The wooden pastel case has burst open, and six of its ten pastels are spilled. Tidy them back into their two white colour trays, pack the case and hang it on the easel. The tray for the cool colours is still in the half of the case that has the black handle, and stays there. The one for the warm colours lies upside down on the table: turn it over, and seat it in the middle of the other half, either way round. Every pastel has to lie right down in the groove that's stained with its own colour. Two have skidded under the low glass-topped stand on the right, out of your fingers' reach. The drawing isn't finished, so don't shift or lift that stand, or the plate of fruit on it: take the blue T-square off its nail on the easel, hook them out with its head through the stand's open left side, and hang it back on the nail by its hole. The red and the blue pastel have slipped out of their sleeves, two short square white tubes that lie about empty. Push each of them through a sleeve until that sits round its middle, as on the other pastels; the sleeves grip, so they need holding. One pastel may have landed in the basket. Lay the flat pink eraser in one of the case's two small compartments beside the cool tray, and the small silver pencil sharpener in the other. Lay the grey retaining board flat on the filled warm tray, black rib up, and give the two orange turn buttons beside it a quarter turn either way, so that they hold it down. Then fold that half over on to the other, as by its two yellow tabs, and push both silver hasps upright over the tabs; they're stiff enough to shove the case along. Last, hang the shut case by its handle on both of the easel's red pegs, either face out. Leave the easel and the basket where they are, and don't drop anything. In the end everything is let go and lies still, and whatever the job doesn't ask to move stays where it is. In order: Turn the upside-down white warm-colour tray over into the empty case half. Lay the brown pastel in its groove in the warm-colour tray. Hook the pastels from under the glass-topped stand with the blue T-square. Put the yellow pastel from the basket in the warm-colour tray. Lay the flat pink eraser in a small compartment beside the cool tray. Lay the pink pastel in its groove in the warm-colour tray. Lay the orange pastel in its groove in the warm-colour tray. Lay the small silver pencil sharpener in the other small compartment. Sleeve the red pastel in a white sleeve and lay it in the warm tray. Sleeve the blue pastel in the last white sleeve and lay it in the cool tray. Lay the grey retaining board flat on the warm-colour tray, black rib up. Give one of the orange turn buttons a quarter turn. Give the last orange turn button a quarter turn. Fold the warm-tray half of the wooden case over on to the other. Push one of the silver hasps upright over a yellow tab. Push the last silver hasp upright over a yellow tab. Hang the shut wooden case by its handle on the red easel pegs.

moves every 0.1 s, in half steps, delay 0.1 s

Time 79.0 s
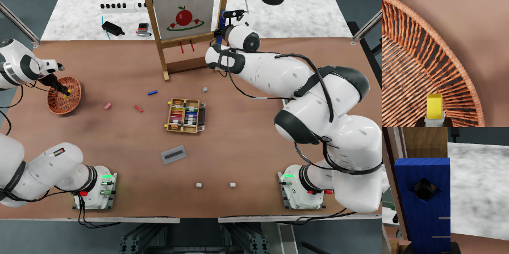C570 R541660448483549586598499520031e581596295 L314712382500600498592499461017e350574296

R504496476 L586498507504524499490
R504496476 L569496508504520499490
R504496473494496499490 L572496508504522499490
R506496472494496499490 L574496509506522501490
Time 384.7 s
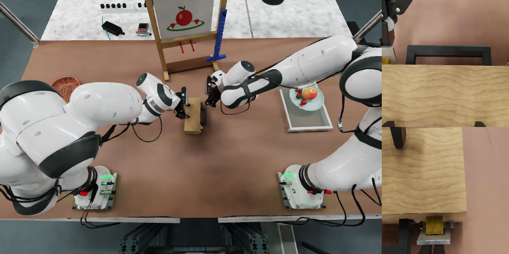C570 R521721369457590502505501600006e617587315 L496718353553584499497501400071e425582277

R503506500 L509514492
R503506500 L509514492
R502506499 L509514492
R502506499 L509514492
R503506497 L509514492
R503506497 L509514492
R503506497 L509514492
R499502498 L509514492
R494498499 L509514492
R487494500 L509514492
R482492500 L509514492
R482492500 L509514492
R476492499 L509514492
R469490500 L509514492
R467490501 L509514492
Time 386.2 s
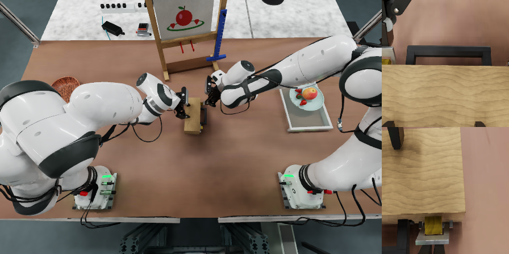C570 R521721369457590502506501600006e617587315 L496718353553584499497501400071e425582277

R464490501 L509514492
R466492500 L509514492
R472494500 L509514492
R474494500 L509514492
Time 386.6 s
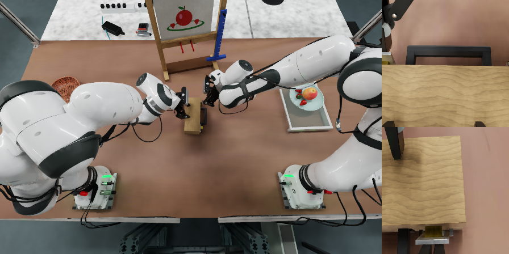C570 R518721369457590502506501600006e616588315 L496718353553584499497501400071e425582277

R479496499 L509514492
R480496501 L509514492
R480496501 L509514492
R480496501 L509514492
R482496500 L509514492
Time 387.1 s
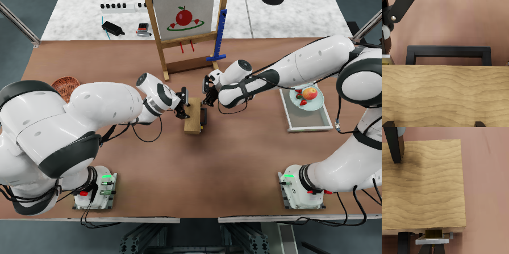C570 R517720369457590502506501600006e615588314 L496718353553584499497501400071e425582277

R487498500 L509514492
R494500499 L509514492
L509514492
L508514494
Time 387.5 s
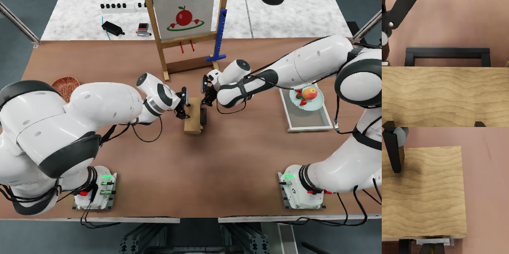C570 R516720369456590502506501600006e614588314 L496718353554584499497501400071e425582277

L506514495
L506514495
L506514495
L506514495
L506514495
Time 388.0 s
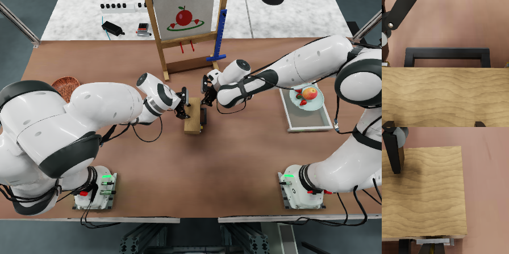C570 R516720369457590502505501600006e615588315 L497718353554584499497501400071e425582277

L506514495
L506514495
L506514495
R507498499 L506512495
R514494499 L506508495
R526486497 L506506495
R536476496 L506502495
R548464486500500500517 L505496493
R562454475500500500517 L505492493
R572454464502498499517 L503472495
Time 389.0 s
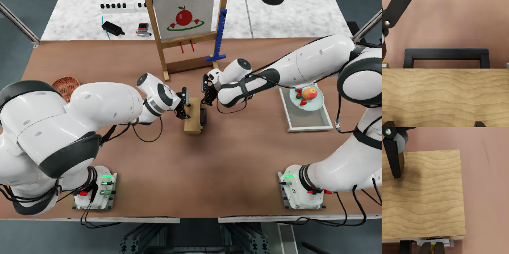C570 R516717369454589501506502600018e617587314 L497718353554584499497501400071e425582276

R582456458 L503452495
R582466461504498492500 L487426500499498506500
R576474466504500492500 L469402507498496507500
R566482474504500492500 L461394509498494507500
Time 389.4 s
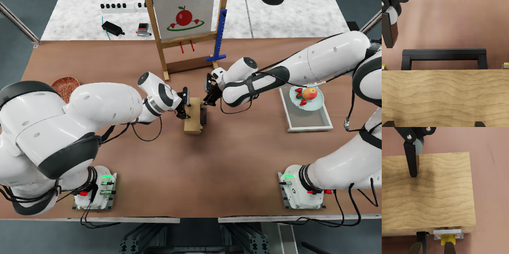C570 R519713365454589501506502600023e621583312 L497715353551586499496501400071e423580276

R559486480502500493500 L435406507495490509500
R555490485503498495500 L412428503494488515500
R554492489503498495500 L393446503494486521500
R552494491503500495500 L417460496494488515500
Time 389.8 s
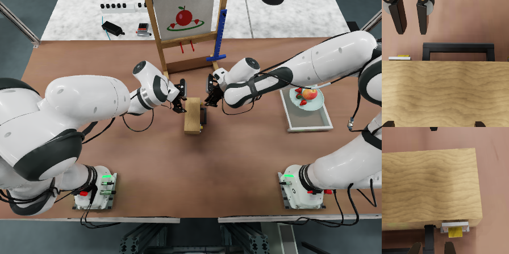C570 R520712363454589501505502600023e622581310 L487706358543590500499500400071e417576275

R550494492503500495500 L417464496496486514500
R545492492503500495500 L413470499496486517500
R532490492503500495500 L400470502495486519500
R518490493 L422470497495488512500
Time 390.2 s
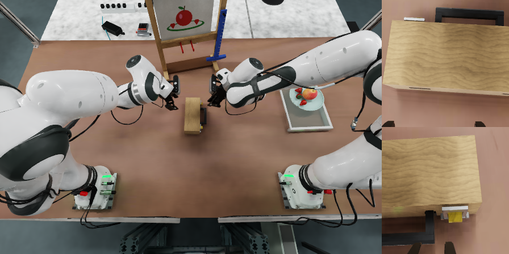C570 R526712363456590501506501600023e623580308 L475705361534594502504500400071e412572274

R505494496 L421470495495488512500
R497498500 L417472493493488514500
R494502502 L404474496493486516500
R491504502 L424476490492488512500
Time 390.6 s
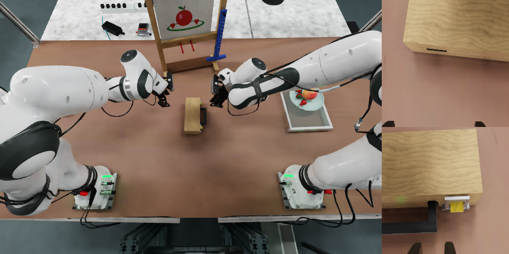C570 R528710362457590503505500600023e623577305 L464702365524597504509502400071e408570274

R491504502 L423480486492488512500
R491504502 L418482482490488513500
R491504502 L405484482490486516500
R491504502 L428486479489488512500
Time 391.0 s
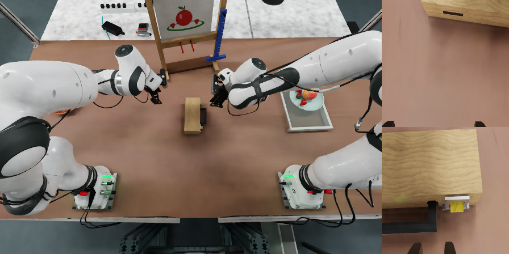C570 R528710362457590503505500600023e623577305 L452700367514599505514503401071e404568273

R493504504 L426488473490490510500e429476505
R493504504 L421492470489490512500
R494504505 L418494467490488513500
R495504504 L421500461491490508500e414478509
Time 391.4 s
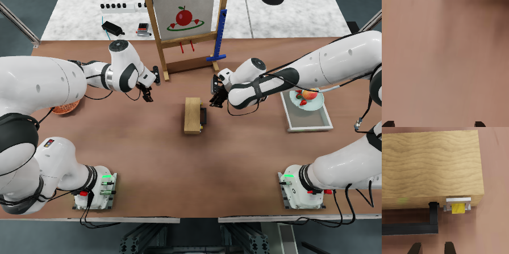C570 R527710362457590502505500600023e623578305 L440697369505600505517504402071e399567272

R497504503 L439506457488492502500e434482502
R498504501 L436516451487494500500
L444526451488496502500
L438526453490498503500
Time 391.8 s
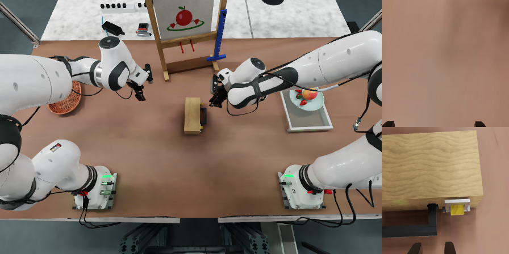C570 R527711362456590502506501600023e623578306 L432694367504600504521503402071e395565269

L438524453491498505500
L435520455492496506500
L444518461494496508500
L448518460494498508500
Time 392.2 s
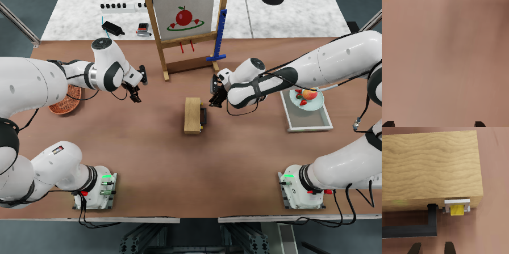C570 R527711362456590502506501600023e623578306 L426695366505600503521502402071e395565267

L453518459494498508500
L454520457492498506500
L454522457492498506500
L458522459491498505500
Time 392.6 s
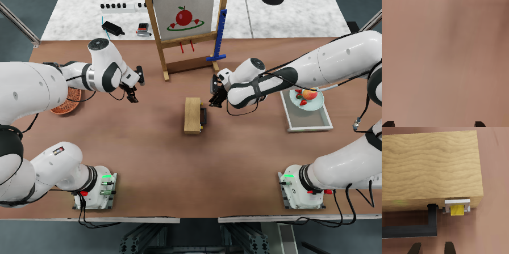C570 R527711362456590502506501600023e623578306 L423694365503600504521503402071e397565264

L460522458491496505500
L460522458491496505500
L462522457491498505500
L466522458491498505500
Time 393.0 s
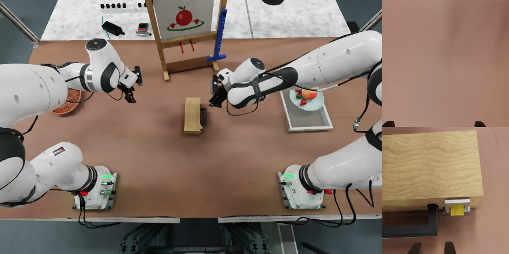C570 R527711362456590502506501600023e623578306 L421694365502600504522503402071e398565262

L471522459491498505500
L474524459491498502500
L475524461491498502500
L475524461491498502500
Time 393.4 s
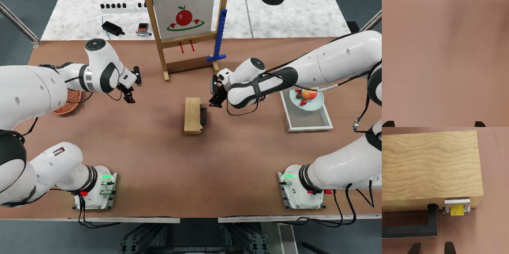C570 R527711362456590502506501600023e623578306 L420694364502600504521503402071e398565261

L475524464491498502500
L479520468493498504500
L488514479
L494506489
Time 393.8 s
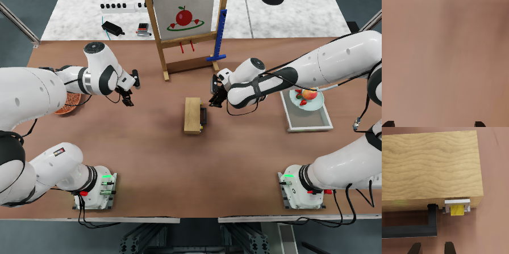C570 R527711362456590502506501600023e623578306 L417697360500600500522500403071e398565261

hold
hold
hold
Re502498499
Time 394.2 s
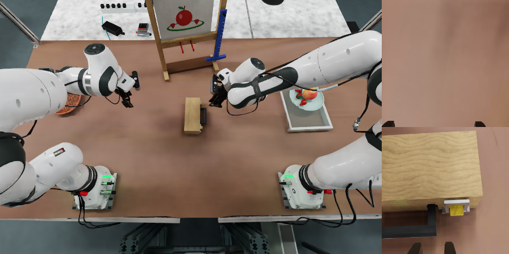C570 R527711362456590502506501600023e623578306 L417697359500600500522500402071e398565260

R500500497499502498500e499500498
R499502496496506498500e496500498
R496504493492510496500e492500496
R495506488489514496500e489500496
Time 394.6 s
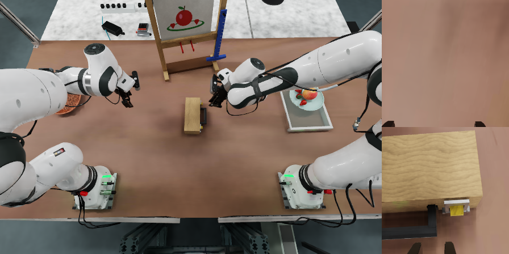C570 R526711362456590502509502600023e622578306 L417697359500600500522500402071e399565260

R495508488486518493500e485500494
R494508487484522490500e482500494
R494508487481526490500e478500492
R493508485480530488500e477500491
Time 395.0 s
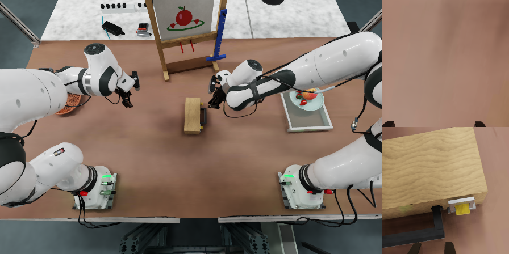C570 R525713359460591500522510597023e620579305 L417697359500600500522500402071e399565260

R493508485479532487500e474500490
R492508484477536485500e473500489
R492508484477538485500e471500487
R493506482478540482500e471500487
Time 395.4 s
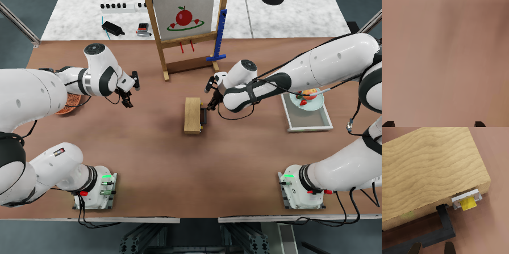C570 R523714357464593498539517590023e617579304 L417697359500600500522500402071e399565260

R496506483479542481500e471500487
R497506484481546480500e473500486
R497506484481548480500e472500485
R499506486482548478500e472502485
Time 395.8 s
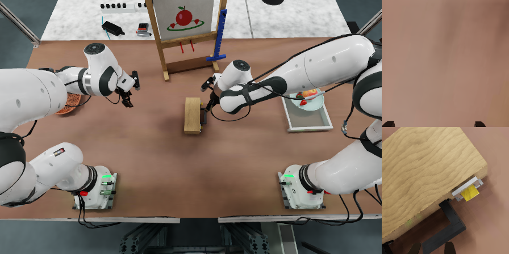C570 R521715354472596496562521576023e612578302 L417697359500600500522500403071e399565260

R500506484483548480500e472502485
R500504487485548479500e472502485
R503502487488548479500e473502483
R504502489489548478500e473502483
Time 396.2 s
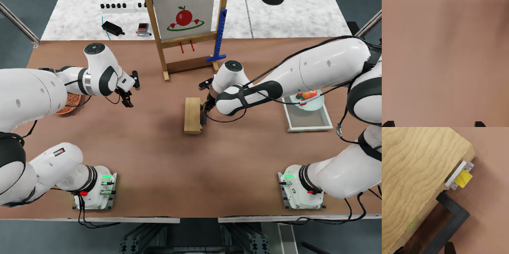C570 R520715351480598496581519555023e609578299 L417697359500600500523500403071e399565260

R504500492492548478500e473502483
R505500493493548479500e476502483
R505498493495546481500e477502485
R508498494495542481500e479502487
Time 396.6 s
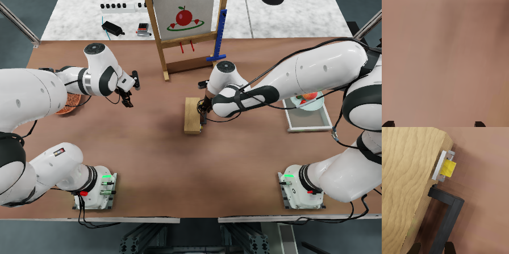C570 R519714350487599497594513531023e605578296 L417697359500600500523500403071e399565260

R509498495496540483500e481502487
R509498498499536483500e481502487
R509500498499534483500e483504488
R509500498500530484500e484504490
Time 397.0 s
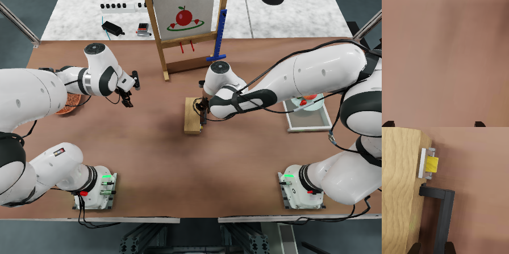C570 R519712349493600499599507510023e603578294 L417697359500600500522500403071e399565260

R509500498500526487500e486504493
R510502500498520488500e488504495
R513504500500514490500e490504498
R514506501498508491500e492504499
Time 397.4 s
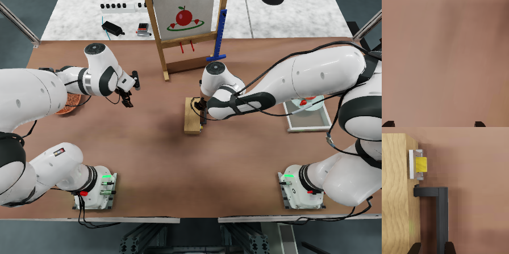C570 R519711349497600500600503496023e602578292 L417697359500600500522500403071e399565260

R513508500499504493500e493504501
R513508500498500494500
R513508500498500494500
R513508500498498494500
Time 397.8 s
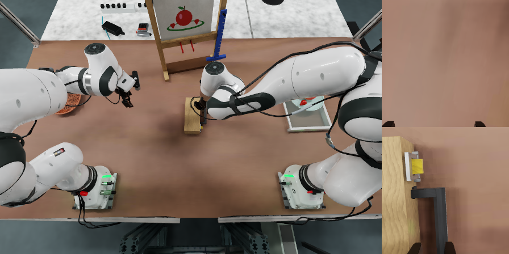C570 R519711349498600501600502494023e601578292 L417697359500600500522500403071e399565260

R508508501
R503506500
R500504500
R498504501
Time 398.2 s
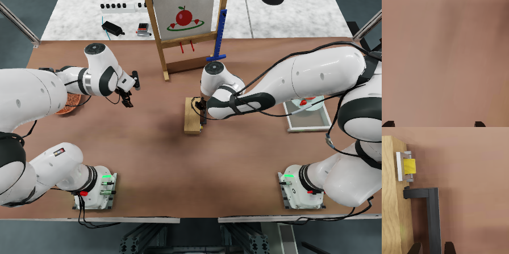C570 R520711349500600500600500494023e601578292 L417697359500600500522500403071e398565260

R497504503
R497506503
R497506503
R498506501
R498506501
R497506503
R497504503
hold
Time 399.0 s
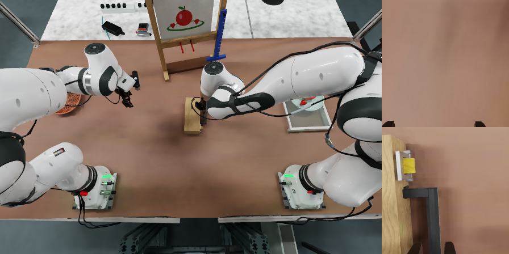C570 R520712349500600500600500495023e601578292 L417697359500600500522500403071e398565261

hold
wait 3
R500510500
R500520500
R498530501
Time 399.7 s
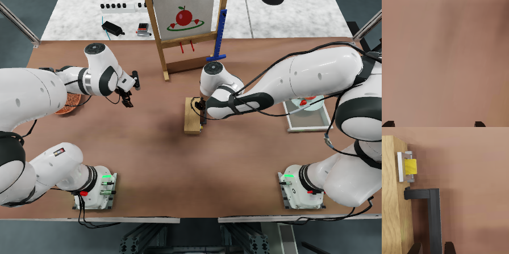C570 R520713349501600499600499495023e600579293 L417697359500600500522500403071e398565261

R495538504
R494540505501498502500
R494538505
R494532505
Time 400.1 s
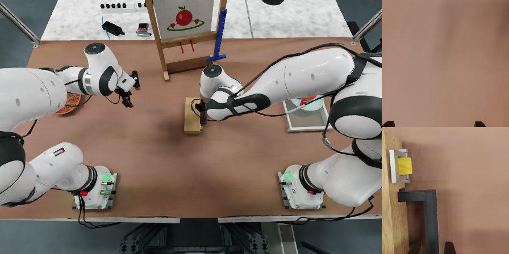C570 R521718349501600499600499496023e599581294 L417697359500600500522500403071e398565261

R493526504
R493522504
R493520504
R494520502
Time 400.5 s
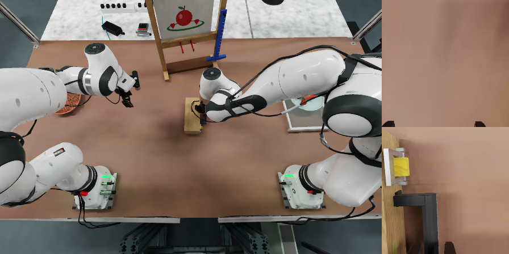C570 R520722349501600499600499496023e597583296 L417697359500600500522500403071e398565261

R494520502
R494520502
R494518502
R494512502
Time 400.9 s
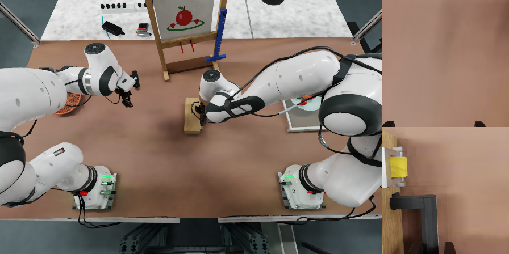C570 R520724349501600499600499496023e596584297 L417697359500600500522500403071e398565261

R494508502
R494504502
R495502504
R497500503
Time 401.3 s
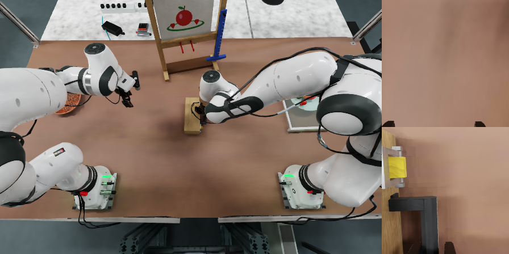C570 R520725350501600499600499496023e596584297 L417697359500600500522500403071e398565261

R496500501
hold
hold
hold
hold
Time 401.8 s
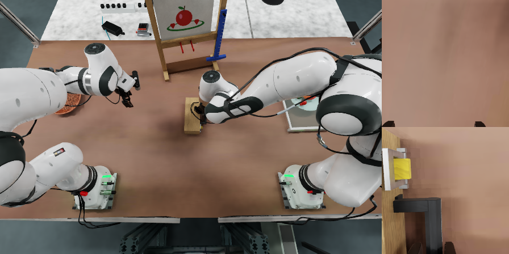C570 R519725350500600500600500497023e595584297 L417697359500600500522500403071e398565261

hold
hold
R502500499500502500477
R502500499500502500477
R502500499500500500478
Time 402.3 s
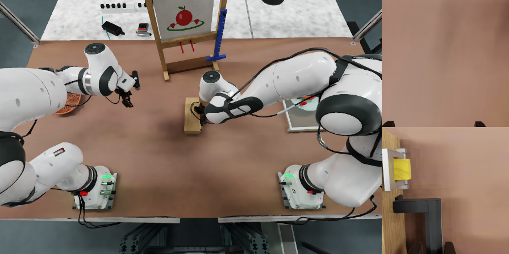C570 R519725350500600500600500496014e595584297 L417697359500600500522500403071e398565261

R502500499500500500485
R502500499500500500485
R502500499500500500485
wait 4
R502488499500492490490
R503476500501482479490
R503464500500472469490
